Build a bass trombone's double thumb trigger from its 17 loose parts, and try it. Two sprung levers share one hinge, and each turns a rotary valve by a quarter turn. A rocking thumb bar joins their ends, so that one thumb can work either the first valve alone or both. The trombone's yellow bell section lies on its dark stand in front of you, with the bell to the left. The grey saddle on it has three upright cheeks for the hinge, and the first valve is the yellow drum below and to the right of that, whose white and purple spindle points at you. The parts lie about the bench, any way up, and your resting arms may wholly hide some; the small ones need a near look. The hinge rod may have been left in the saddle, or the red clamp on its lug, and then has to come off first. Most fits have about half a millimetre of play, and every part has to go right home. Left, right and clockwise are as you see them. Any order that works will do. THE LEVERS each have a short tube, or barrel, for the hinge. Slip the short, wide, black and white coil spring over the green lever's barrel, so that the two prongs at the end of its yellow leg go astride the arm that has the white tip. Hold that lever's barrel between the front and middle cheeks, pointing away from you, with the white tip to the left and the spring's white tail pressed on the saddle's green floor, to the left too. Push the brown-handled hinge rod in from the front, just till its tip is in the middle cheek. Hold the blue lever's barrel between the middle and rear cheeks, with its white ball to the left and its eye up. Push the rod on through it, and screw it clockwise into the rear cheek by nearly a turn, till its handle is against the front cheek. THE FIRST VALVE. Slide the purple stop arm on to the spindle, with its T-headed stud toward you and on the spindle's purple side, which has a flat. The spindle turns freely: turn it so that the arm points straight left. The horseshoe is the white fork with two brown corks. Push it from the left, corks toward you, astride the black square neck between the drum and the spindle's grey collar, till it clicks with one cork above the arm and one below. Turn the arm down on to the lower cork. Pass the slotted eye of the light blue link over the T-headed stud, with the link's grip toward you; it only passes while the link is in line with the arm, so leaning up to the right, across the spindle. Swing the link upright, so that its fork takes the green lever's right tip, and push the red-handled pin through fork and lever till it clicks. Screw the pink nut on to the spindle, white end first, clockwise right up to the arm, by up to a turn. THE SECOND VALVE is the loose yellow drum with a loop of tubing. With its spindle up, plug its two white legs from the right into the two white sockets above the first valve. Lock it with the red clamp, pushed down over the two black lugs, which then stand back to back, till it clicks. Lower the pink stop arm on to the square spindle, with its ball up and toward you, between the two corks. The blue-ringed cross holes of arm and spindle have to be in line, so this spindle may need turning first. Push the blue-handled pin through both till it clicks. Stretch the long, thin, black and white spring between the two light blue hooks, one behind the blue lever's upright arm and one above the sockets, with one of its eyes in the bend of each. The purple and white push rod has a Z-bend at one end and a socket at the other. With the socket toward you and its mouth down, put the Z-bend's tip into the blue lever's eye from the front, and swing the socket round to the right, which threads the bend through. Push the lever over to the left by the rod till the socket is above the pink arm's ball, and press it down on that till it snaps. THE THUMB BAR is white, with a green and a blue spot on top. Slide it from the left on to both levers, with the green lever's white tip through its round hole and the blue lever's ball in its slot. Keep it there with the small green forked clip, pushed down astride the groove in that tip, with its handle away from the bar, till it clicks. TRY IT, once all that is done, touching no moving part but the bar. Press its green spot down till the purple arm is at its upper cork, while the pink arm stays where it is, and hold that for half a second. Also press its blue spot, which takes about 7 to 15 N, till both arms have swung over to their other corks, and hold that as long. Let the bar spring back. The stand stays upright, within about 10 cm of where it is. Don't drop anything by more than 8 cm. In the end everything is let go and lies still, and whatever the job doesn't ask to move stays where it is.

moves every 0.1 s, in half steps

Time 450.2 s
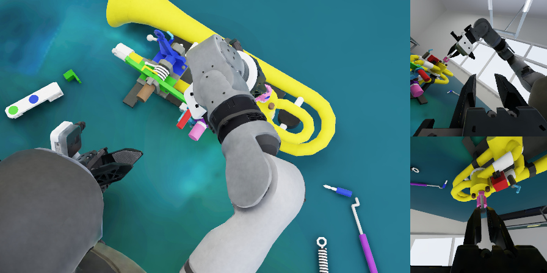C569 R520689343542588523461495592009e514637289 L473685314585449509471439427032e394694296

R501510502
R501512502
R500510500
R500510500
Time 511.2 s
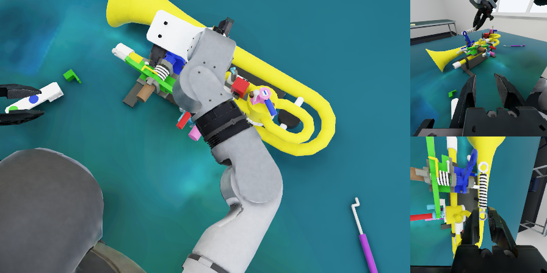C569 R497689363494582557542450576012e513659296 L434692339592532523525498403032e381655292

R497514499
R498518501
R496518500
R498516501
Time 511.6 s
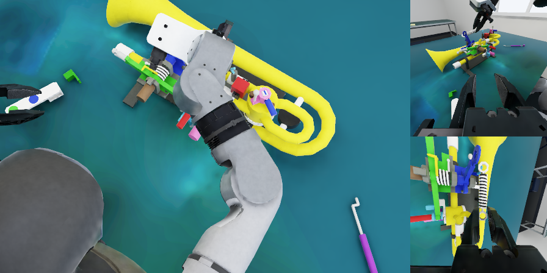C569 R497691363494582557542450576012e513660296 L434692339592532523525498403032e381655292

R501514497
R504512496
R502508495
R506506495
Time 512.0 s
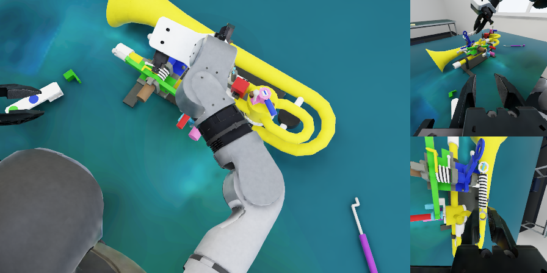C569 R498693363494582557541450576012e514661296 L434692339592532523525498403032e381655292

R508504494
R510504493
R507502492
R506502490497498499490
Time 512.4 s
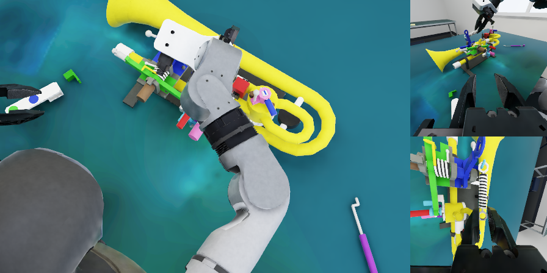C569 R500692362494582557541449576012e516661295 L434692339592532523525498403032e381655292

R506502490
R505504493
R505502493
R507502492
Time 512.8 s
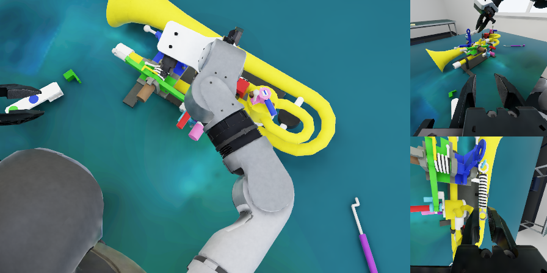C569 R502692361495582557540450576012e517661294 L434692339592532523525498403032e381655292

R509502491
R505504493
R502504495
R498504496
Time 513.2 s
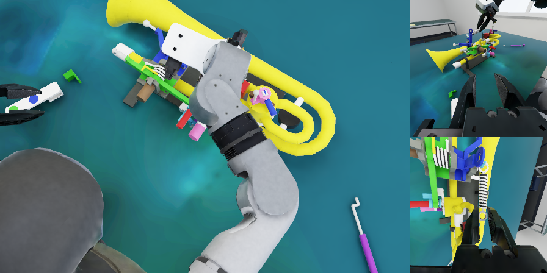C569 R503692360495582557540449576012e518661293 L434692339592532523525498403032e381655292

R496504497
R496504497
R496504497
R496502497
hold
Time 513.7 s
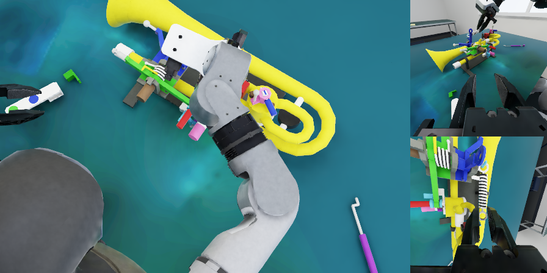C569 R503692360494582557540450577012e518661293 L434692339592532523525498403032e381655292

hold
hold
hold
R507498496496502496490
R514496493493502490490
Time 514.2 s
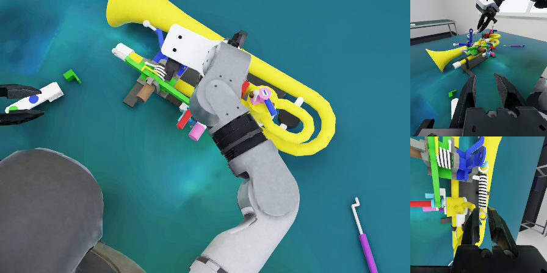C569 R503692359495583555540451577012e518661293 L434692339592532523525498403032e381655292

R518496491494502487490
R513498496497502490490
R512498496
R515498495501502497490
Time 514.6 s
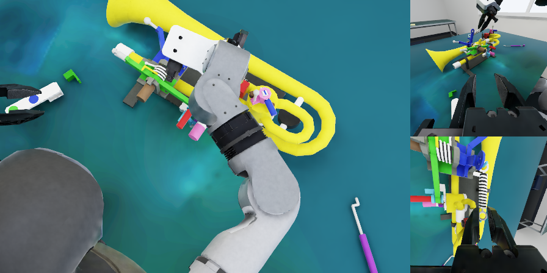C569 R504692358498584554538451578012e519659293 L434692339592532523525498403032e381655292

R519498493
R519498493503502501490
R517500494
R511500495
